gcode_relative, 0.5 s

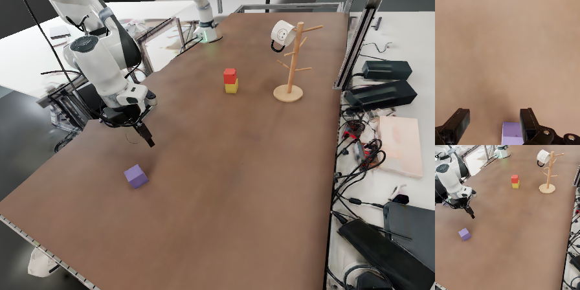R 324 -219 131, 3 2 -100, 91 -40 2, 64. Camera 841 -532 642, -35 55 -75, 90 41 -12

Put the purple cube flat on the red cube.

G91 G1 X-15.3 Y-78.4 Z-29.0 A0.0 B-0.2 C-2.7 S64.4
